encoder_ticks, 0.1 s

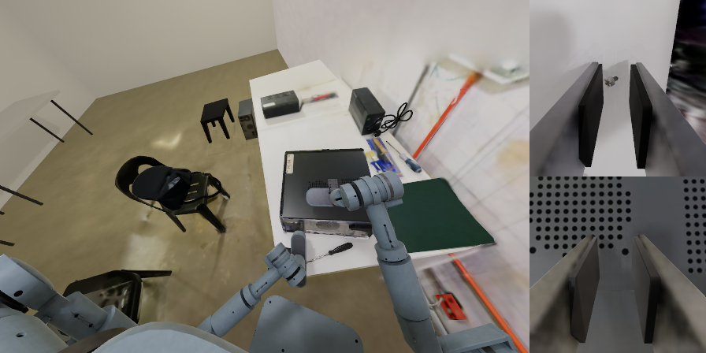R joints 157 -109 -118 -84 -6 98 19, 605 19 207, 48 11 -87, 23 -97 0, 21. L joints -98 -111 138 -107 -129 -86 43, 458 92 23, 46 11 -88, 86 20 47, 17. Base. Head 23 54. Camera 256 18 794, 51 35 -78, 35 -92 -18
3832,810,706,1090,1975,3162,2259,21,932,790,3614,834,579,1072,2543,17,0,0,2048,2309,2667

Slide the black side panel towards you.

3824,814,702,1094,1975,3148,2262,21,940,823,3682,819,623,1056,2480,17,0,0,2048,2307,2665
